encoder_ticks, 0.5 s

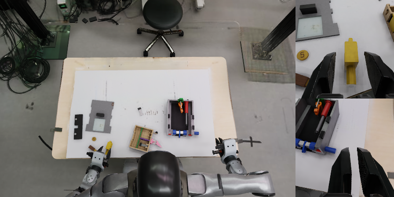R joints 6 -111 80 -22 80 -61 -3, 172 -291 170, 80 14 -58, 18 -98 1, 9. L joints 30 66 -39 4 -45 -43 3, 143 234 63, 82 -26 -51, -30 -95 0, 36. Camera 65 38 1115, 31 -1 -95, -1 -100 1
2113,785,2963,1793,2957,1352,2015,9,2384,2797,1609,2098,1534,1556,2081,36

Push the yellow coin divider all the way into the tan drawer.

2117,782,2969,1796,2960,1349,2019,9,2327,2770,1602,2109,1527,1610,2074,37
